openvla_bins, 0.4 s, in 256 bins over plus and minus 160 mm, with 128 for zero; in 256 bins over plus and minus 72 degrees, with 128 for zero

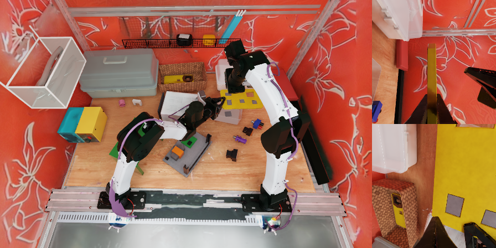R 196 -164 819, 1 11 99, 9 99 -11, 0. L 170 -111 845, 76 -57 31, -3 -51 -86, 7. Camera 845, -2 -51 -86

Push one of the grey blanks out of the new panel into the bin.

128 129 128 128 128 128 0 128 128 128 128 128 128 0
